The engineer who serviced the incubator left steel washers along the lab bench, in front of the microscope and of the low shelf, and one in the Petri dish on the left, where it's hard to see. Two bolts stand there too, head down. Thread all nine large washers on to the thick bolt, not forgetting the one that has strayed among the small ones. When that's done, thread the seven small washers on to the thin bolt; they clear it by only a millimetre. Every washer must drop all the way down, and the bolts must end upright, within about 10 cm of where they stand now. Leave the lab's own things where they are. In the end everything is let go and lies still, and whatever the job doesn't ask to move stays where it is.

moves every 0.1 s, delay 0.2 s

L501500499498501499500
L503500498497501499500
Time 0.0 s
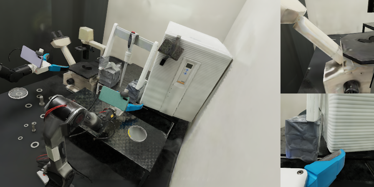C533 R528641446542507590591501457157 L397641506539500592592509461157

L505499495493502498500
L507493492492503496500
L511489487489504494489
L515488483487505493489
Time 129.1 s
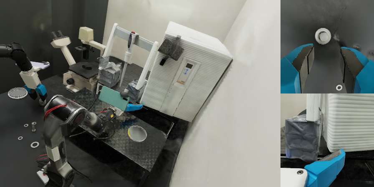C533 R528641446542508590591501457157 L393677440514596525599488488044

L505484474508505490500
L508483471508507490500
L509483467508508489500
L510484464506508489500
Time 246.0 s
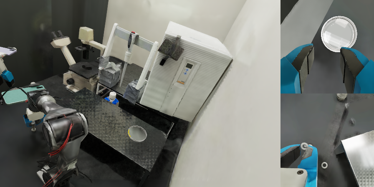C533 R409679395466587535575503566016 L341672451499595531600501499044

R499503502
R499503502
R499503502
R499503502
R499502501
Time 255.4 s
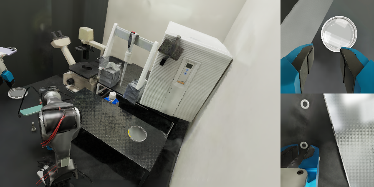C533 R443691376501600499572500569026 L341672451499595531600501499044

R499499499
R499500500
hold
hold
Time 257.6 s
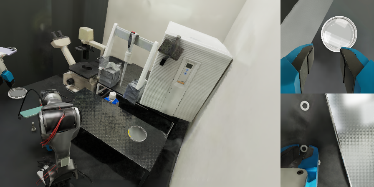C533 R442694377500600500572500569021 L341672451499595531600501499044

R500504499499501500495
R499504499499501500495
R500504499
R500504499
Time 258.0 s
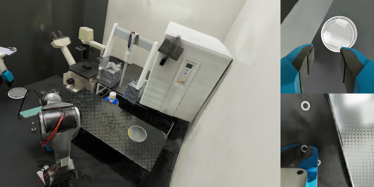C533 R442695376499600500572501569017 L341672451499595531600501499044

R501504500
R501504500
R501504500499501499493
R500504500499501499493
R501504500499500499491
R501504500
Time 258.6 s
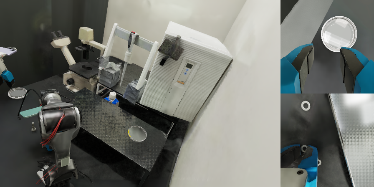C533 R442695376499600499573501569017 L341672451499595531600501499044

R501504500
R501504500
R501504500
R501502500
R501499500
R500496500
R499493501500500500490
R494486505502501502490
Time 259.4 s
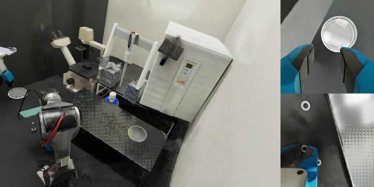C533 R442695376500600499573501569016 L341672451499595531600501499044

R489479509505501504490
R481473515508501508490
R474469518511501511490
R469469522514501513490
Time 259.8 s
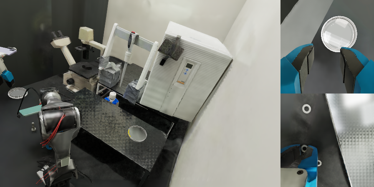C533 R439691378497600503573501569016 L341672451499595531600501499044

R466470524516501514490
R462471528517502516490
R463474526516502516490
R473482517511502511490
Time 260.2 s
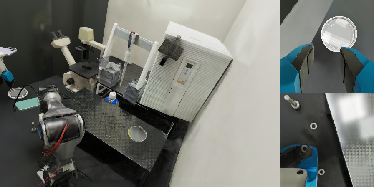C533 R430683385483597517573501568016 L341672451499595531600501499044

R476485514509501509490
R478486513508501508490
R479486513508501508490
R482486513508501507490
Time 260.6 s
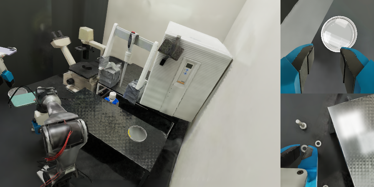C533 R421680389474593526574502568016 L341672451499595531600501499044

R485488511507501506490
R487489509505501505490
R489490509505501503490
R490490509505500503490
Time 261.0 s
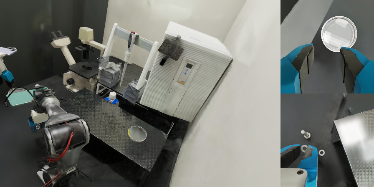C533 R416679391468590531574503567016 L341672451499595531600501499044

R492491508505500502490
R493493508504500502490
R492494506503500501490
R495495506
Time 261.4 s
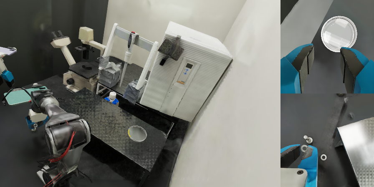C533 R413677392466588533574504567016 L341672451499595531600501499044

R497495505
R498493507
R498493507
R498493507
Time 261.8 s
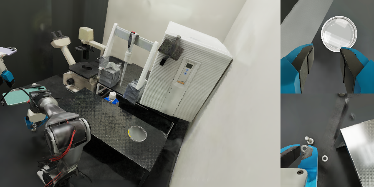C533 R412678392466588533574504567016 L341672451499595531600501499044

R498493507
R498493506
R497494505
R498495503
R499497501
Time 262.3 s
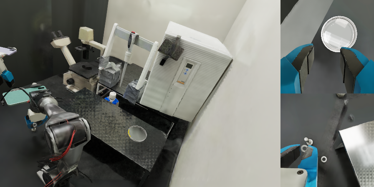C533 R412677393466588534574503567016 L341672451499595531600501499044

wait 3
R497500502
R494501505
R492502507
R492505507
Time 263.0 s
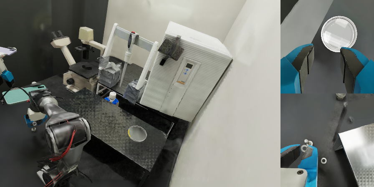C533 R411676394466587535574502567016 L341672451499595531600501499044

R494505505
R496505504
R496505504
R496505503
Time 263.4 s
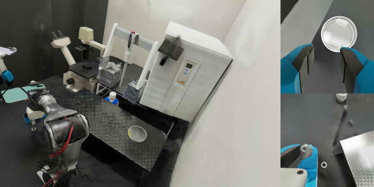C533 R409677396465587535574502567016 L341672451499595531600501499044

R497505503
R497505503
R498505503
R498504503
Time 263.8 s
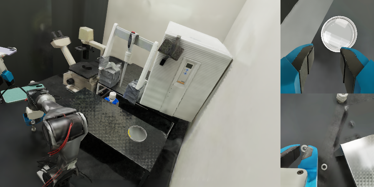C533 R408678396465587535574502567016 L341672451499595531600501499044

R498504502
R499504502
R499503501
R500503500
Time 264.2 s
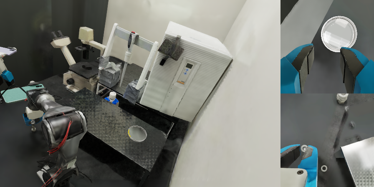C533 R407678397465587535574502567016 L341672451499595531600501499044

R501503500
R501504500
R500503500
hold
hold
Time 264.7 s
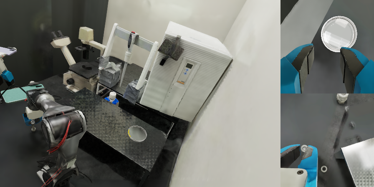C533 R407679397466587535574502567016 L341672451499595531600501499044

hold
R500500500
R500501500499500499490
R501502500498500498490
R501502499496501497490
R503503497495500495490
R504504496493500494490
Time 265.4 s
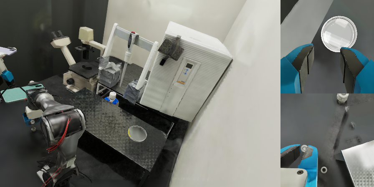C533 R407679398466587535574502567016 L341672451499595531600501499044

R504504495493500494490
R504504495492500493490
R504504494492500493490
R504504494491500493490
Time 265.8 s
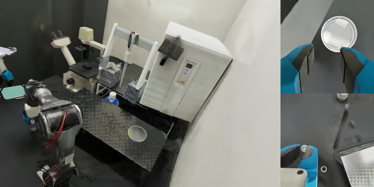C533 R407679399471591530575502566016 L341672451499595531600501499044

R505504494491500493490
R505504493491500492490
R504505492490500492490
R505505492490500492490
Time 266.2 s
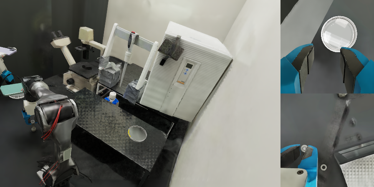C533 R406680399477594524575502566016 L341672451499595531600501499044

R506506492489499491490
R506507491489500491490
R506507490491500493490
R507507488493499495490
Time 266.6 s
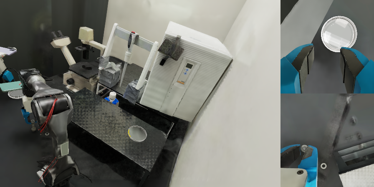C533 R406680400484597516575502566016 L341672451499595531600501499044

R508507488495499497490
R508507488496500497490
R508507488496499497490
R508507488496500497490
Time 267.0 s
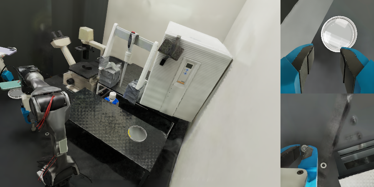C533 R406680400486598513575501566016 L341672451499595531600501499044

R507506489496500498490
R506506490496500498490
R506506491497500498490
R505505493497499498490
R503504495
R497498503
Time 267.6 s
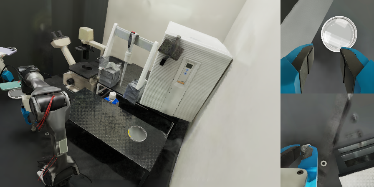C533 R408682397490599509575502566016 L341672451499595531600501499044

R492493508503500503490
R493493508504500503490
R493494508503500503490
R494494507503501502490
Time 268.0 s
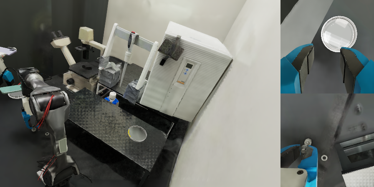C533 R409683395491599507575502566016 L341672451499595531600501499044

R497495504
R498496503
R499497502
R499498502
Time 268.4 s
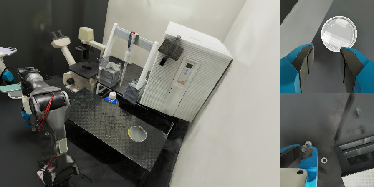C533 R408682397490599509575502566016 L341672451499595531600501499044

hold
hold
hold
hold
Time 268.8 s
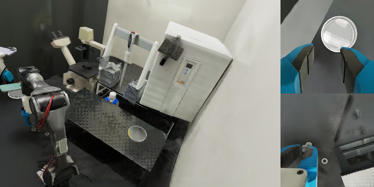C533 R408682397489599509575502566016 L341672451499595531600501499044

hold
R501502500498499499490
R501503500497499497490
R502506499496499496490
R504510496494499495490
R505512496495500496490
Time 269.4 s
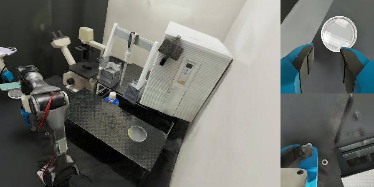C533 R407681398489599509575502566016 L341672451499595531600501499044

R505512496496500497490
R504511496498499498490
R503510496
R503509497
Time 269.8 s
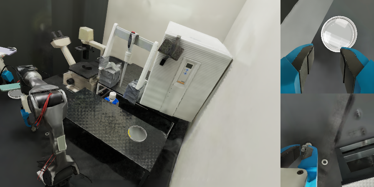C533 R407683398492599506576502565016 L341672451499595531600501499044

R504509497
R504508497498500499514
R504508497498500499505
R504507497498499499507
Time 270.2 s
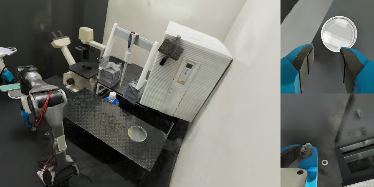C533 R407684398492599506576502566019 L341672451499595531600501499044

R503507496
R503505496
R502501497
R502498497
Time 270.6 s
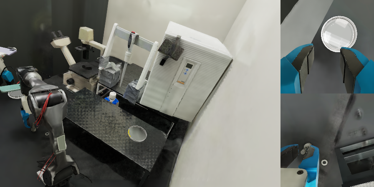C533 R407685397493600506575502566025 L341672451499595531600501499044

R504496496
R508494491
R512491487
R519488481499499499500
R524485477
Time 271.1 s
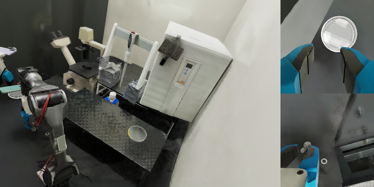C533 R409684396493600505575502567026 L341672451499595531600501499044

R531485473499498499500
R535486470500497499500
R536487471500496499500
R537489472501496499500
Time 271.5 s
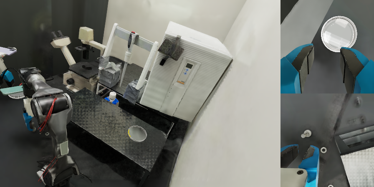C533 R415680390493600506574501568026 L341672451499595531600501499044

R539492474501496500500
R541494474501496500500
R529496480
R529499481500497499500
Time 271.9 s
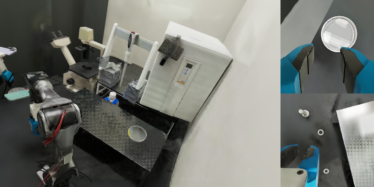C533 R427677382493599508571500571026 L341672451499595531600501499044

R532503481499497498500
R539505479499496498500
R529504483498497498500
R528510488497497497500
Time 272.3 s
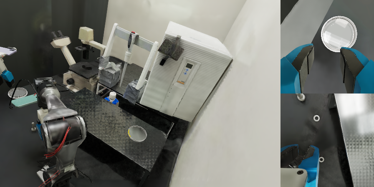C533 R440678377495599508568498573026 L341672451499595531600501499044

R526515491496497497500
R527517493495497497500
R521514496497497498500
R513513500497498499500
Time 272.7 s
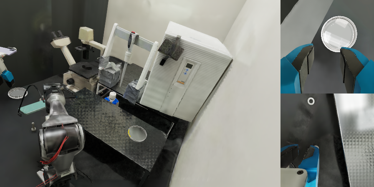C533 R448681374498600505566498575026 L341672451499595531600501499044

R508514502497498499500
R506514502497499500500
R504512502497499500500
R503510501
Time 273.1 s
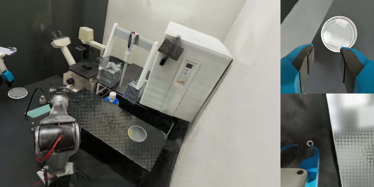C533 R453685374500600502564499577026 L341672451499595531600501499044

R501507500
R501507500
R501507501498500500500
R501509501
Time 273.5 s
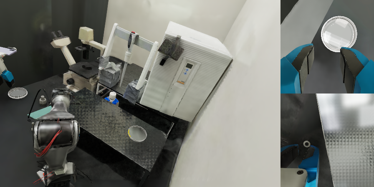C533 R455688375501600500563499577026 L341672451499595531600501499044

R501508501
R500505500
R499502499
R499501498
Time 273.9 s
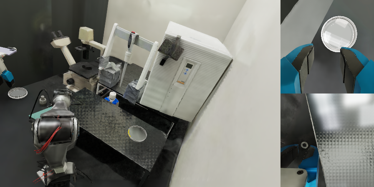C533 R455690376501600499563500577026 L341672451499595531600501499044

R499501498
R499501498
R499501498
R499501498
hold
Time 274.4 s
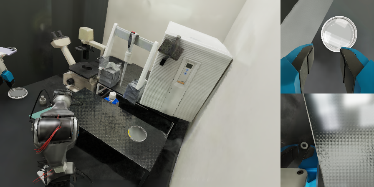C533 R455691376501600499563500577026 L341672451499595531600501499044

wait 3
R499502499
R498504499
R497506499
R496507501
R497506501
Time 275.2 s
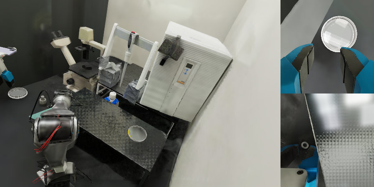C533 R455692375501600498563501577026 L341672451499595531600501499044

R498506502
R498505502
R498505502
R498504501
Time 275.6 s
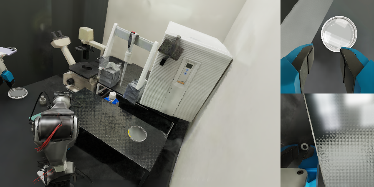C533 R455694375501600498563501578026 L341672451499595531600501499044

R498504501
R498504501
R498505501
R498505501501501500495
R498505501501501500495
R498504501
